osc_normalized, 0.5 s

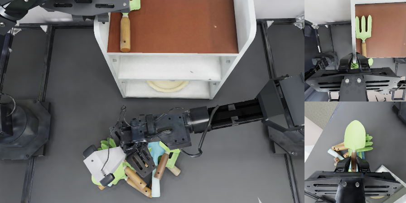R -101 82 121, -15 22 -96, 81 59 1, 19. L 152 119 397, 34 1 -94, -2 -100 -2, 11. Camera -160 3 791, 31 2 -95, -1 -100 -2

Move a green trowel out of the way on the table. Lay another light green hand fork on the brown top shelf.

[0.027, -0.390, -0.011, -0.011, 0.000, 0.211, 1.00, 0.000, 0.000, 0.000, 0.000, 0.000, 0.000, 1.00]
